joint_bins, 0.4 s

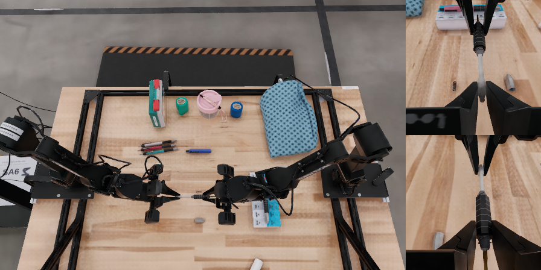R joints 16 104 51 17 15 5, -77 4 105, 5 82 -57, 100 0 8, 13. L joints -19 85 22 34 -16 -9, -76 102 100, -2 -88 -48, -100 2 0, 5. Camera -305 5 1044, 43 1 -90, 0 -100 -1

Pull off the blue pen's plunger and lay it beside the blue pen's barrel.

129 124 123 129 129 129 0 127 126 126 129 127 127 0
